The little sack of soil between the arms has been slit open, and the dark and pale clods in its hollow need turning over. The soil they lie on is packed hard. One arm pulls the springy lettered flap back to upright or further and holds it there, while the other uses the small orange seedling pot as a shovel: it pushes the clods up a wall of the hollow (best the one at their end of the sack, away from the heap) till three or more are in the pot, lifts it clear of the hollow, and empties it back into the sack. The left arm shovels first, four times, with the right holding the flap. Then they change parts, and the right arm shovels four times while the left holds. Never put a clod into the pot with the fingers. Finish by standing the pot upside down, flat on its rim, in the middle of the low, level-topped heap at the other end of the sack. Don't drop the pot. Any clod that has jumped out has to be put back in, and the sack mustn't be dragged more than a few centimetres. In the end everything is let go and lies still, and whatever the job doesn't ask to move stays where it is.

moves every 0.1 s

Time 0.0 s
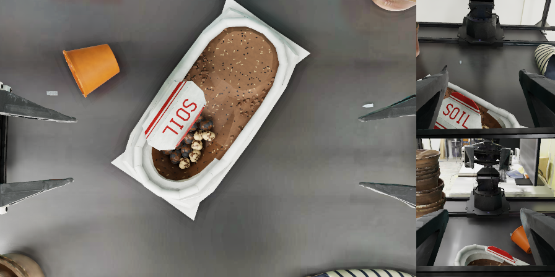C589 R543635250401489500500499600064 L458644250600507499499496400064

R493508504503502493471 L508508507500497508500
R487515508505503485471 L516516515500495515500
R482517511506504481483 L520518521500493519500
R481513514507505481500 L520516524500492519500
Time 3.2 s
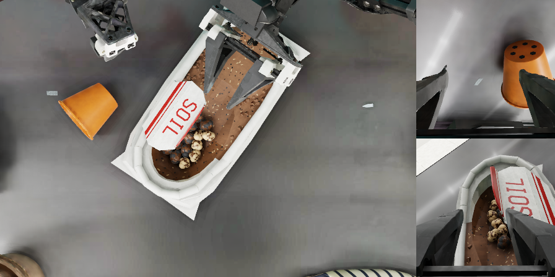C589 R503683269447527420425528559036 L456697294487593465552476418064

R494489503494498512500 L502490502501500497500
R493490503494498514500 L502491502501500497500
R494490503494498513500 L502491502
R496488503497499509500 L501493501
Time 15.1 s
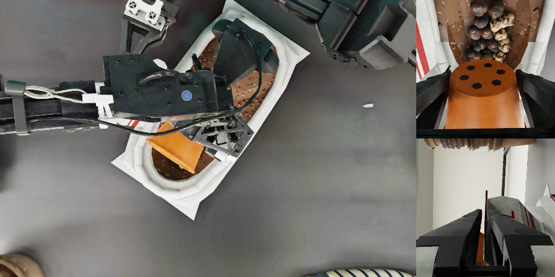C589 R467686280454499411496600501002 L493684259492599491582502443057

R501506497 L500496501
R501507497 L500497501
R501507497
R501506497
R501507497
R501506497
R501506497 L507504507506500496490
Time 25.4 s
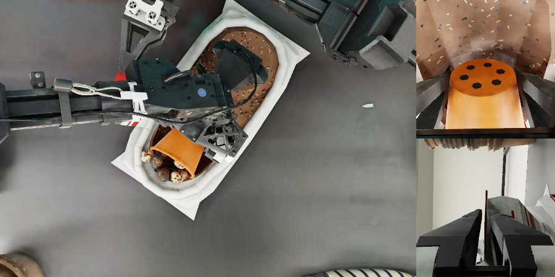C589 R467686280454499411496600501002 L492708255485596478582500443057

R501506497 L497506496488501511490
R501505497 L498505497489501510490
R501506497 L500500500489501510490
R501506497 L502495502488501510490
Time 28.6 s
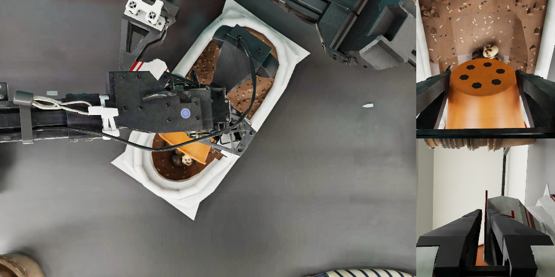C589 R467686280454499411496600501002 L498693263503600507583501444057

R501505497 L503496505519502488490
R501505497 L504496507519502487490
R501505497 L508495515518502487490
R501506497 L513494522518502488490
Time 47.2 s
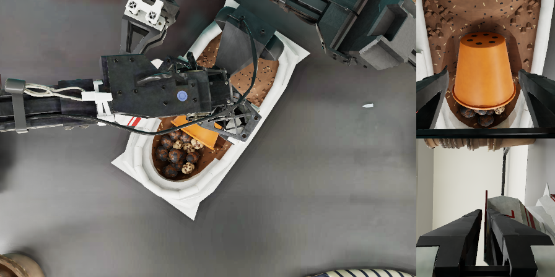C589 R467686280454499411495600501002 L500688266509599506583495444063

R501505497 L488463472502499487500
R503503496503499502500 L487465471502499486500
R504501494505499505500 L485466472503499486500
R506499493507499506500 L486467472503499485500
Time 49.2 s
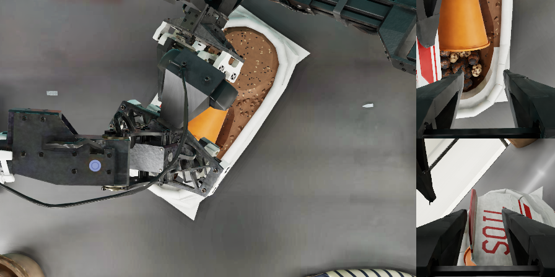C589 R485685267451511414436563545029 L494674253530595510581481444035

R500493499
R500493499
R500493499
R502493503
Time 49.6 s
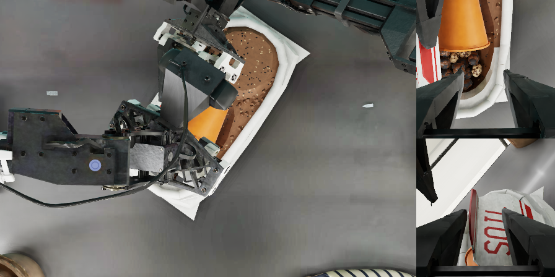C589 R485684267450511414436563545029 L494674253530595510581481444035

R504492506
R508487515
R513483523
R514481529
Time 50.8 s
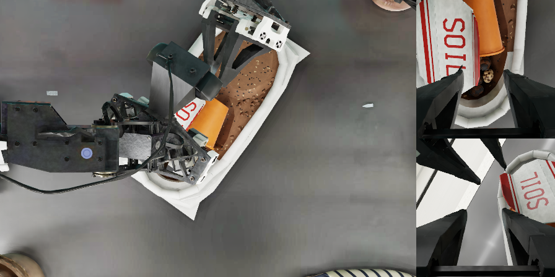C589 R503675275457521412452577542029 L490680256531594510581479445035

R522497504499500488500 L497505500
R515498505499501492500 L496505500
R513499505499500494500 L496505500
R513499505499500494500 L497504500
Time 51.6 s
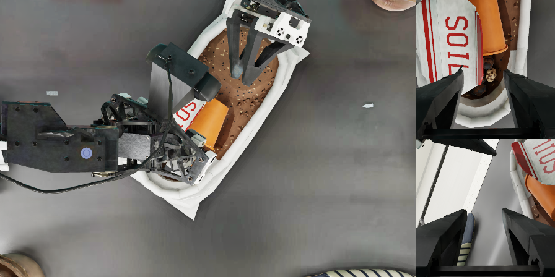C589 R511674275462527412464584541029 L490681256530595510581480444035

R511499505500501495500
R508500505499501496500
R505501505
R503501504
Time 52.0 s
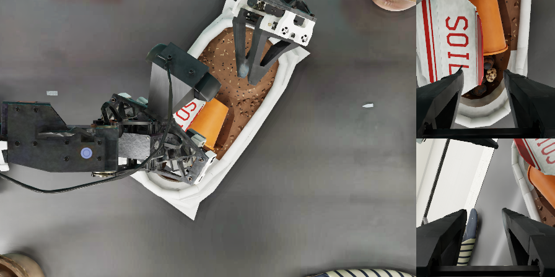C589 R513673275463528412466585541029 L489681256530595510581480444035

R502501504
R502501504
R502501503
R501501502
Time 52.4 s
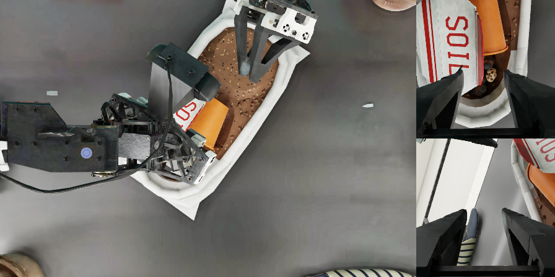C589 R514673276462528412467585541029 L489681256530595510581480444035

hold
hold
hold
R503501504500500492535 L502509500
R506502509500500484535 L505518501
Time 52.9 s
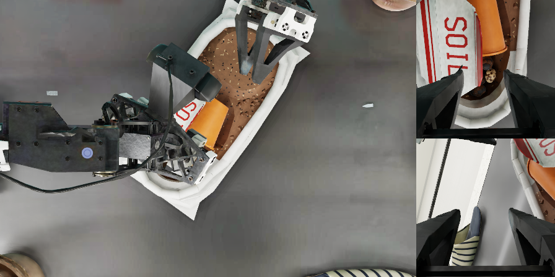C589 R515674277464530412474588540050 L490682256531595510580480444035

R507501512501501480523 L506526502
R506501513502501480505 L507528503
R504502512503502480500 L505524503
R504503511503502479500 L504518502
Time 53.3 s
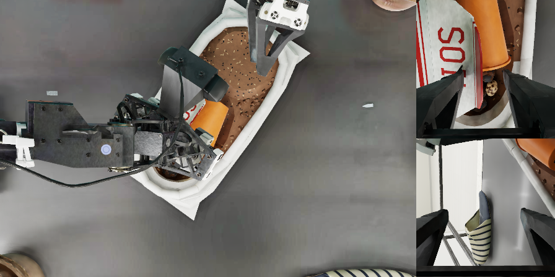C589 R517673280472540413499591542064 L492690256531595510580480444035

R502504509503503479500 L501510502
R502504509504503479500 L499506502
R501505508505504480500 L497503502500500501488
R500504506505504480500 L496503503500500501488
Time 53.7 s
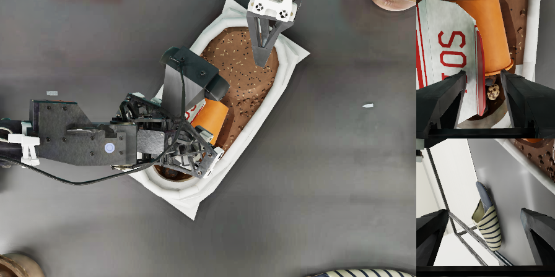C589 R519674284479551417526585545064 L492691257531595510580480444027

R498505505505504480500 L496502502500500501470
R497505502506504481500 L497501502500500500476
R496505501507505481500 L498500500500500500490
R496506501507506481500
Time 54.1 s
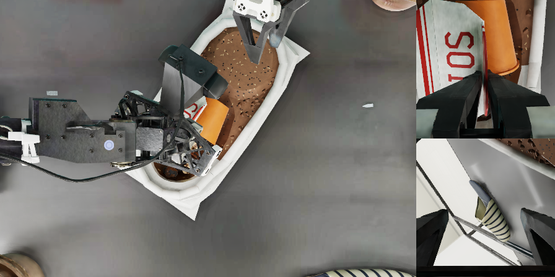C589 R520675285487561422550572547064 L492692258530595510580481444001

R495505500507507482500 L499499499
R495506500508508482500 L499499499
R493506499509508483500 L497497501499500498499
R493505499509509483500 L495495502498500497499
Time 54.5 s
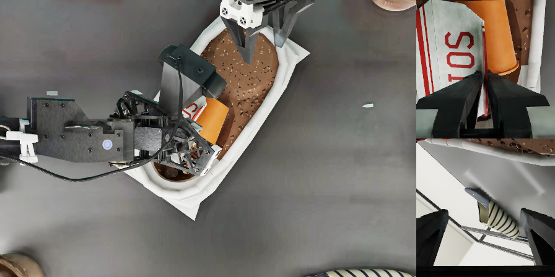C589 R519677285494570428571553546064 L491692258531595510580479444001

R491505498510510484500 L492492504496500495499
R491505497510510485500 L491491506495499494499
R490505497511510486500 L489490507494499493499
R490505496512511486500 L487490508494499493499
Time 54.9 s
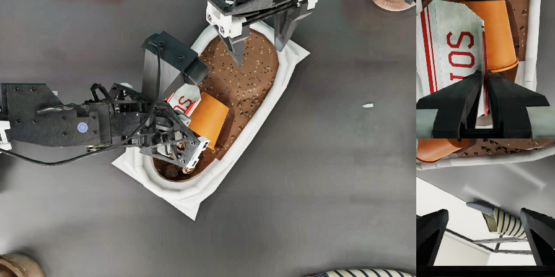C589 R518679284500578437586532539064 L489689260539592504578470445001

R489504496512512487500 L485491510493499492499
R489503495513512488500 L484492511493499492499
R488502494513513489500 L483494511492499491499
R488501493514513490500 L483496512492499491499
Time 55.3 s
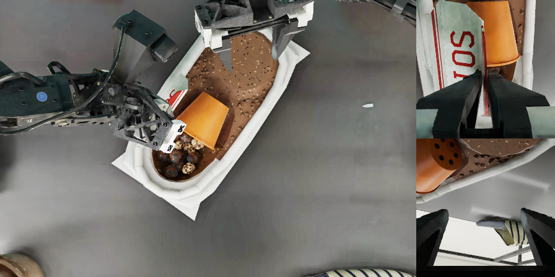C589 R516682282505585447596510526064 L483685263549587497573457447001

R487500493514514492500 L482498513492499491499
R486498493514514493500 L482500513491498491499
R487498492514515493500 L481502513491498491499
R487498492515515494500 L482504513491498491499
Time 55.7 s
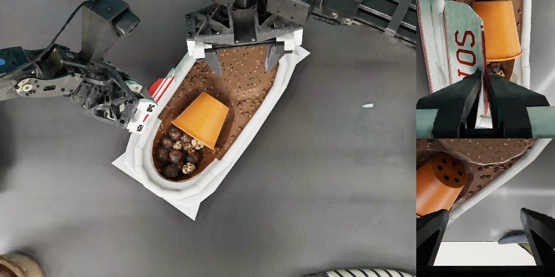C589 R512684280508591459600495507064 L477684267560579490567444451001

R486498491515516495500 L483506513491498492499
R486499489515516496500 L484508512491498492499
R486500489514516497500 L484510512491498492499
R487500488514516498500 L485511510491498493499
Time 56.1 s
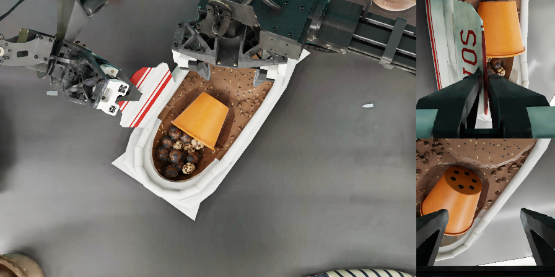C589 R508685276507596472598488483064 L472685271568571483559433456001

R488501488514517498500 L487512510491498493499
R488501488514517499500 L488512508491498494499
R489501488513516500500 L492510505494498497499
R489500490511513501500 L496507502496498499499
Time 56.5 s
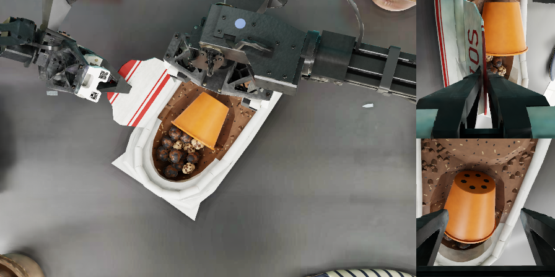C589 R505687272505599485591489460064 L468687274574565480555426461001

R491499491510511502500 L499506500497499500499
R494498495507506502500 L499506499
R494497495506505502500 L499506500
R494498495506506502500 L499506500
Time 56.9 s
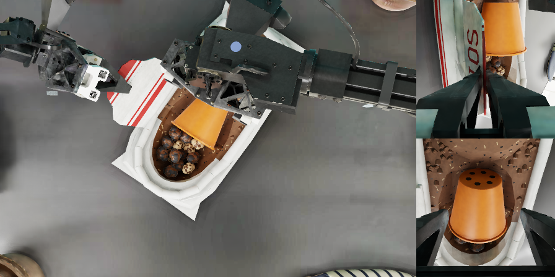C589 R503688270503600491586493450064 L468688274574564480554425462001

R494499494507507502500 L499505500
R493498493507508502500 L499504499
R494497494506506502500 L500503500
R496497497504502502500 L500502499
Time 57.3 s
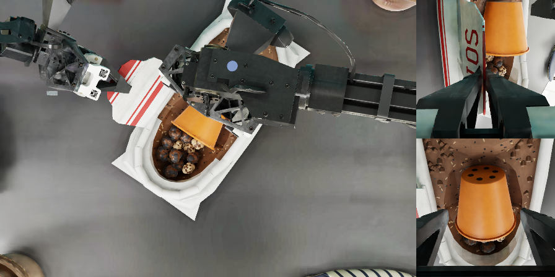C589 R501688268502600496581496442064 L468689274574564479555425463001

R497497499503500502500
R498496500503500501500
R498496500
R498496499
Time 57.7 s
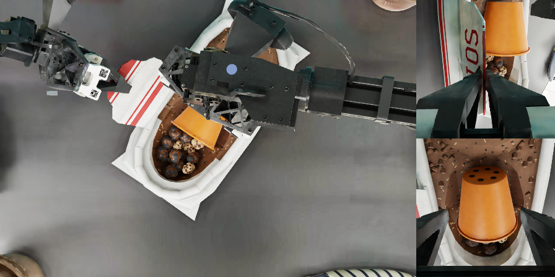C589 R501688268502600497581497442064 L468689274574564479555425463001

R498496499
R498496499
R499498500
hold
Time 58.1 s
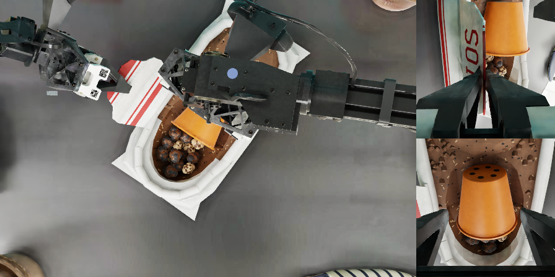C589 R501688268501600498581498442064 L468689274574564479555425463001

R499498501
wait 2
R502514503499498501500
R503528507499497501500
R506534507499497501500
R506534507
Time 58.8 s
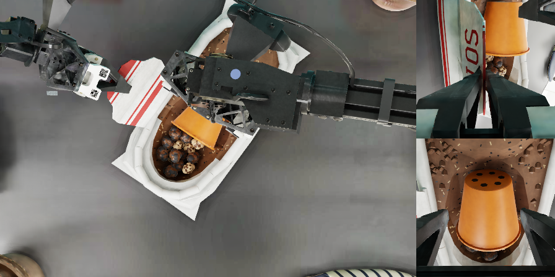C589 R501694269497600498583501444064 L468689274574564479555425463001

R506533505
R505526503499500497500
R505526502499500496500
R505525502499500497500
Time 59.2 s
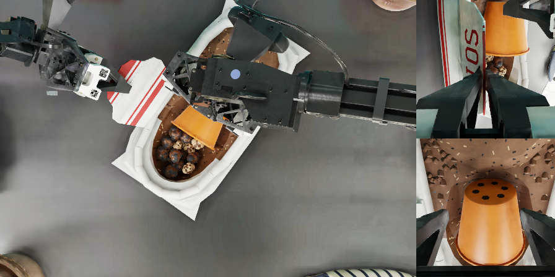C589 R501699269497600498583502444064 L468689274574564479555425463001

R505526502499499497500
R505524501499499497500
R505522500499500496500
R505522499499500496500
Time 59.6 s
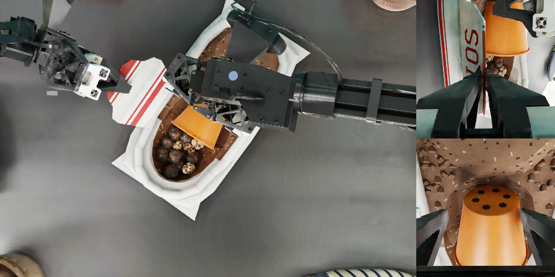C589 R500703269497600499583502445064 L468689274574564479555425463001

R505519499499500497500
R504518498499500497500
R504519497499500496500
R504517497499500496500
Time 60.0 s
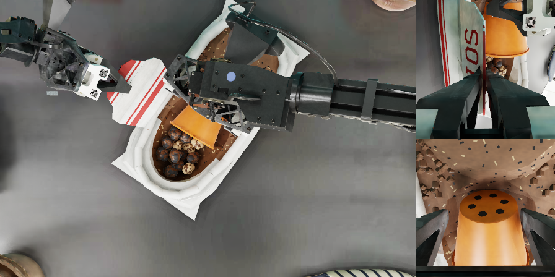C589 R500705269497600498583502445064 L468689274574564479555425463001

R503516496499500497500
R502515496
R503514497
R504513497499500497500
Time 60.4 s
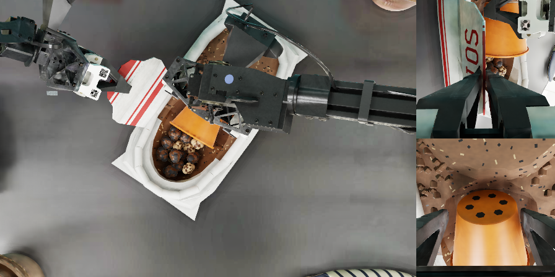C589 R500706269497600499583502445064 L468689274574564479555425463001

R504512498499500497500
R505512498499500497500
R504512498499500497500
R505512498499500497500
R504509498499500497500
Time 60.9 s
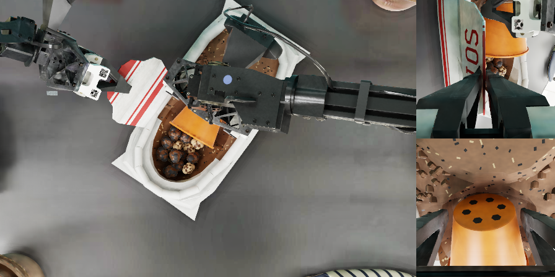C589 R500708268498600498583500445064 L468689274574564479555425463001

R503506499
R502504499
hold
hold
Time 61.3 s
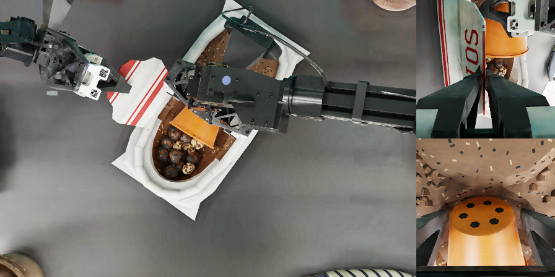C589 R501709268499600498583499445064 L468689274574564479555425463001

R500500500500499500460
R501500501500500500460
R501500501500500500460
R501500501500500500460
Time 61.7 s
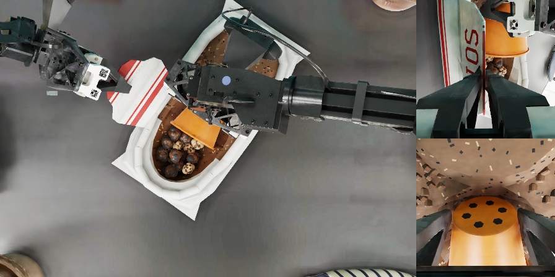C589 R501709268499600498583499445058 L468689274574564479555425463001

R500500501500500500460
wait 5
R495498494499502501490
R491497487498504501490
R487498482496504503490
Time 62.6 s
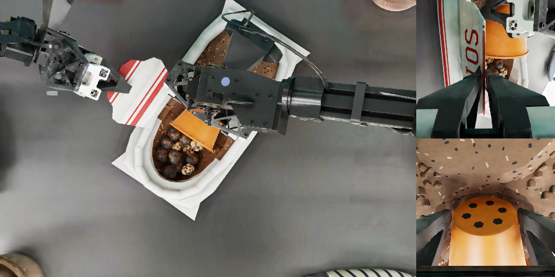C589 R500709266500600496582498442058 L468689274574564479555425463001

R483497478495503505490
R482498480492502507490
R482499482490501509490
R484498486489501510490
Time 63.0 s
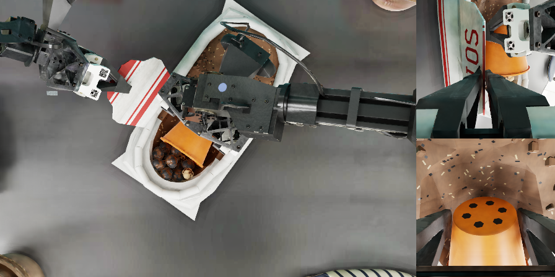C589 R496710259493599486581498441058 L468689274574564479555425463001

R487498488489501510490
R491498493489501509490
R493496496488501509490
R493493496488501510490
